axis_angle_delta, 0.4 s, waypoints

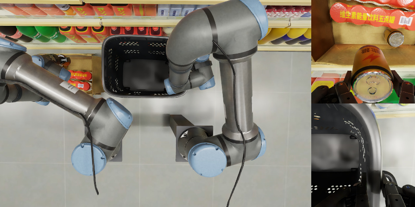R 396 -216 -676, 0 0 -100, 1 -100 0, 23. L 426 561 -814, 20 1 -98, -4 100 0, 65. Camera 231 -10 503, -6 -2 -100, 1 -100 2

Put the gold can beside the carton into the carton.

right position: -0.3 0.6 -0.1; rotation: -0.43 0.82 -0.38 0.4; gripper: 0.0
left position: 0.0 0.0 0.0; gripper: 2.5
